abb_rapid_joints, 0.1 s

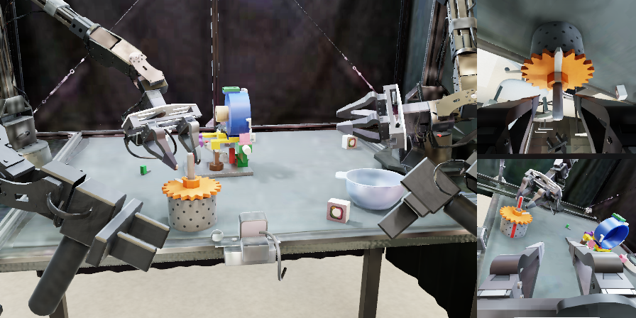R joints 74 7 39 -78 86 -66, -216 -194 182, 36 91 -19, 88 -26 39, 31. L joints -20 -2 37 -50 29 -107, -219 107 114, -53 -39 -75, 59 -81 1, 40. Camera -1022 106 369, 95 -11 -30, -12 -99 0
T_ROB_R: MoveAbsJ [73.9,7.1,39.3,-78.4,85.5,-66.2], vmax, fine, tool0;
T_ROB_R: g_MoveTo 31.1;
T_ROB_L: MoveAbsJ [-20.0,-2.5,36.8,-50.0,28.8,-107.4], vmax, fine, tool0;
T_ROB_L: g_MoveTo 40.4;

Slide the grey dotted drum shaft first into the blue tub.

T_ROB_R: g_MoveTo 30.5;
T_ROB_L: MoveAbsJ [-20.7,-1.4,36.4,-51.4,27.3,-105.7], vmax, fine, tool0;
T_ROB_L: g_MoveTo 39.6;
